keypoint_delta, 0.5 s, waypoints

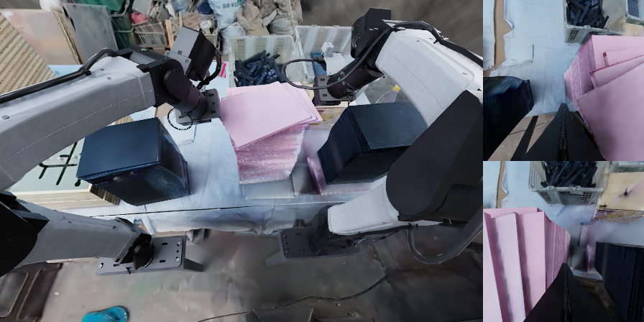R 219 390 427, -21 89 41, 97 14 20, 0. L -79 397 372, 16 86 48, 98 -20 4, 0. Camera 765, 2 86 51, 100 -3 0

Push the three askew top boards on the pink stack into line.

R475506487468491491475498495 L529508536531493493532497496
